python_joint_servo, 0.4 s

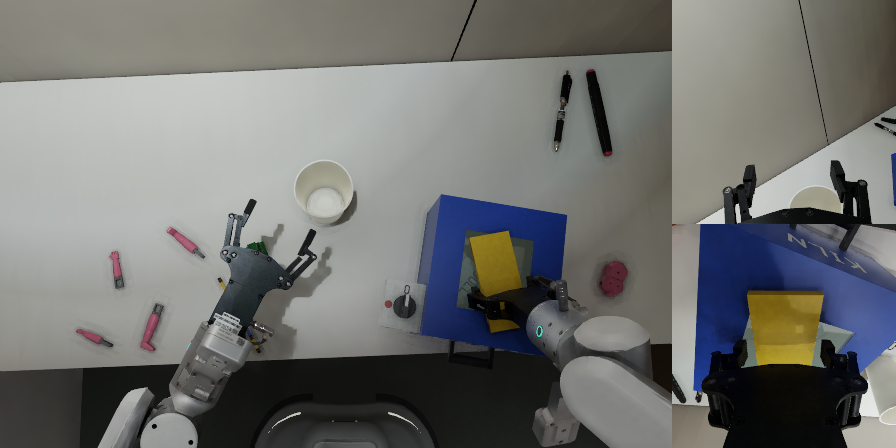R joints 102 47 -118 -94 -45 -34 40, 497 -210 147, 34 7 -94, -20 98 0, 70. L joints -13 20 26 -95 -11 2 -1, 562 86 253, 90 -43 5, -41 -89 -20, 70. Camera 444 10 866, 19 1 -98, 1 -100 -1
right.servo_j([1.777, 0.824, -2.055, -1.647, -0.780, -0.596, 0.705])
right.gripper.move(0.070)
left.servo_j([-0.233, 0.350, 0.451, -1.656, -0.199, 0.030, -0.009])
left.gripper.move(0.070)

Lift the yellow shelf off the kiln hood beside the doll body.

right.servo_j([1.771, 0.817, -2.058, -1.639, -0.776, -0.591, 0.710])
right.gripper.move(0.043)
